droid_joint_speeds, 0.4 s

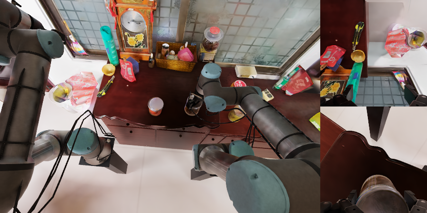R joints 97 -109 139 -120 -90 -26, 278 -182 110, 0 0 -100, -55 84 0, 82. L joints 94 -121 110 -108 -92 4, 368 498 427, 49 0 -87, 0 100 0, 87. Camera -184 7 957, 46 2 -89, 8 -100 2

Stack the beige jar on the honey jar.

[0.00, -0.01, 0.00, 0.01, 0.00, 0.00, 0.51, 0.00, 0.00, 0.00, 0.00, 0.00, 0.00, 0.00]
